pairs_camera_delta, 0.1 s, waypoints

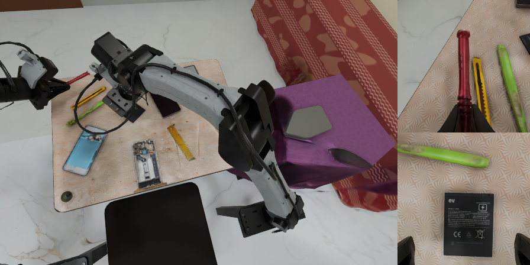R -230 -103 590, -48 13 87, 53 -75 41, 81. L -406 -140 571, 45 -29 85, 65 76 -9, 10. Camera 614, 12 -37 -92

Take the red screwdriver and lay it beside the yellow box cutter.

R: position x=-3 y=-1 z=+26 rotation rx=-0.4 ry=+5.6 rz=+3.2 grip=+1 | L: position x=-18 y=+10 z=+25 rotation rx=-6.8 ry=+3.0 rz=-2.5 grip=-10
